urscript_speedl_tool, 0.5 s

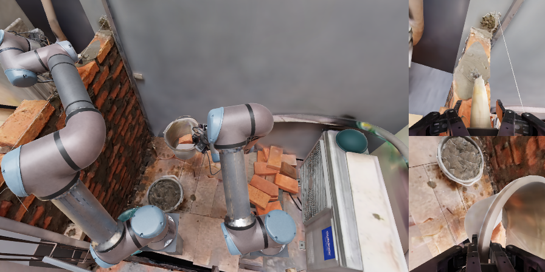R -63 1176 710, -38 89 25, -74 -46 49, 17. L -590 626 814, 29 76 58, 95 -32 -6, 61. Camera 1647, -1 83 55, 100 1 0

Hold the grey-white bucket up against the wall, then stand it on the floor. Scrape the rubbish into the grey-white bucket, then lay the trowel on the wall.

speedl(in_tool([-0.012, -0.245, 0.175, 0.04, -0.01, -0.01]), a=5) # right
rq_move(254) # right
speedl(in_tool([0.012, 0.007, -0.076, 0.00, 0.00, 0.00]), a=5) # left
rq_move(76) # left
